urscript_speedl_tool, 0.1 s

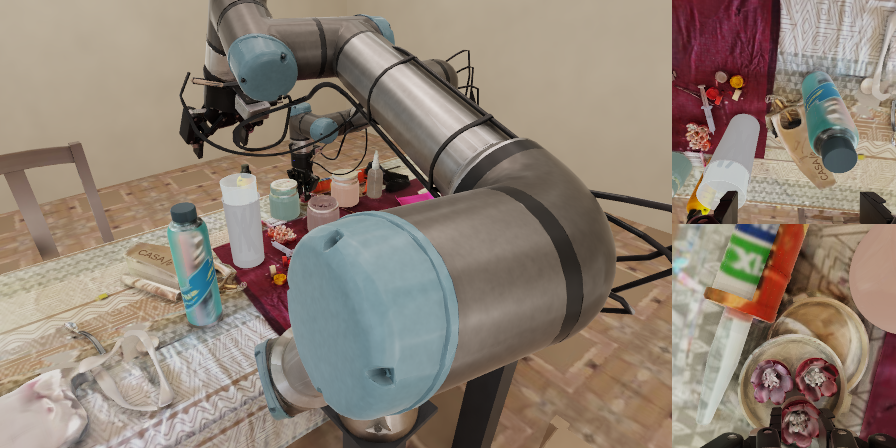R -116 647 1310, 1 100 0, 77 -1 -64, 29. L -216 262 730, -30 88 36, -74 2 -67, 87. Camera 688, 0 50 86, 100 0 0

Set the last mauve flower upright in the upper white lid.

speedl(in_tool([0.000, 0.000, 0.010, 0.00, 0.00, 0.00]), a=5) # right
rq_move(254) # right
speedl(in_tool([0.000, 0.000, 0.000, 0.00, 0.00, 0.00]), a=5) # left
rq_move(0) # left
